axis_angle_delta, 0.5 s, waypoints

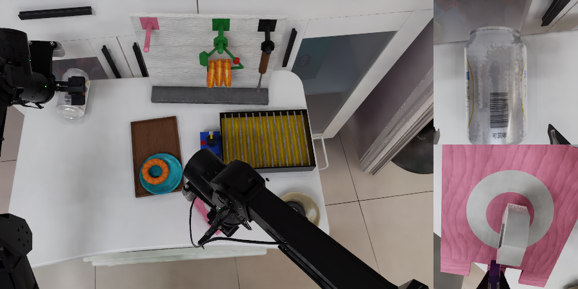R 277 -17 58, -3 -1 -100, 72 -69 -1, 7. L 554 372 90, 42 0 -91, -1 -100 0, 86. Camera 158 12 761, 38 0 -93, 1 -100 0

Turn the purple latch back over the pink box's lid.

right position: 0.0 -0.1 -0.6; rotation: -0.16 0.09 -0.98 8.2; gripper: 2.2
left position: 0.0 0.0 0.0; rotation: 0.21 -0.91 -0.35 0.1; gripper: 8.7
